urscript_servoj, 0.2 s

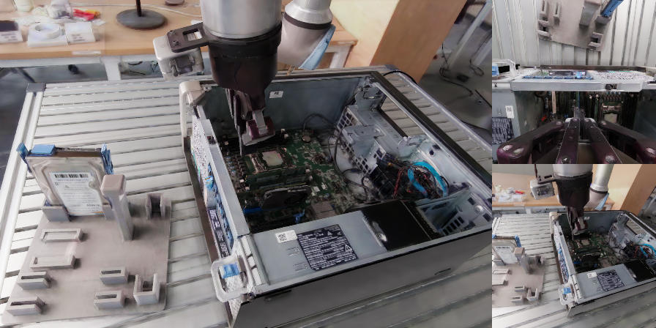R joints 50 -88 105 -101 -83 231, 459 -169 211, -1 16 -99, -100 0 2, 0. Camera 740 -303 492, -63 30 -72, 31 94 12
servoj([0.8672, -1.5400, 1.8299, -1.7649, -1.4428, 4.0251])
rq_move(254)

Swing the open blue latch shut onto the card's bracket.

servoj([0.8544, -1.5355, 1.8185, -1.7483, -1.4325, 4.0110])
rq_move(255)
